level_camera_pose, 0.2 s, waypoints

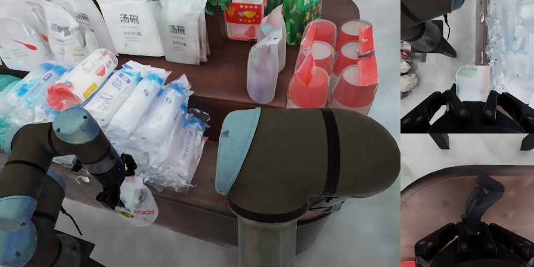R 90 948 476, 7 98 19, -94 0 33, 29. L -319 693 357, 0 100 0, 33 0 94, 72. Camera 980, -12 78 61, 99 16 0
R522737369507598519406500533029 L420673339500600500533500594072

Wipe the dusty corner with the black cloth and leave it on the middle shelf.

R537737364507598519406500533000 L420673339500600500533500594035
